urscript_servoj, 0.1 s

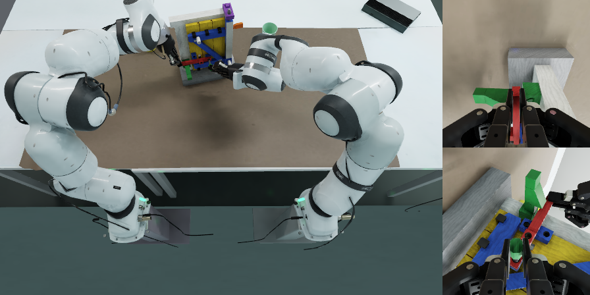R joints 41 11 -6 -123 137 150 101, 542 37 140, 50 78 -37, -11 48 87, 16. L joints -16 5 -5 -117 -19 131 -109, 567 184 144, 7 -28 -96, 97 23 0, 10. Camera -226 3 1034, 40 0 -92, -1 -100 0
servoj([0.7130, 0.1914, -0.1039, -2.1540, 2.3982, 2.6218, 1.7604]) # right
rq_move(209) # right
servoj([-0.2862, 0.0862, -0.0902, -2.0448, -0.3237, 2.2790, -1.9068]) # left
rq_move(226) # left

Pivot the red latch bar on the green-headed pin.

servoj([0.7116, 0.1954, -0.1045, -2.1504, 2.3965, 2.6217, 1.7631]) # right
rq_move(255) # right
rq_move(255) # left
